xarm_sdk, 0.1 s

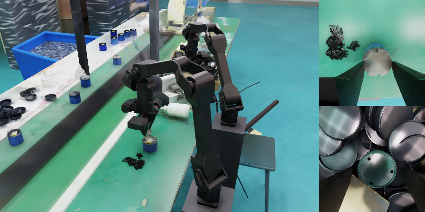R 283 -625 65, 10 -14 -99, -82 -58 0, 73. L 276 57 87, 0 0 -100, -2 -100 0, 39. Camera -70 880 705, 29 -81 -50, -94 -33 -1
right.set_servo_cartesian([282.6, -625.0, 65.2, 179.9, -9.7, -54.7])
right.set_gripper_position(718)
left.set_servo_cartesian([275.5, 57.2, 87.1, 179.9, 0.2, -1.1])
left.set_gripper_position(381)

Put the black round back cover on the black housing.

right.set_servo_cartesian([282.6, -624.9, 65.0, 179.9, -9.7, -54.7])
right.set_gripper_position(723)
left.set_servo_cartesian([263.9, 57.5, 88.3, 179.5, 0.4, -1.0])
left.set_gripper_position(337)
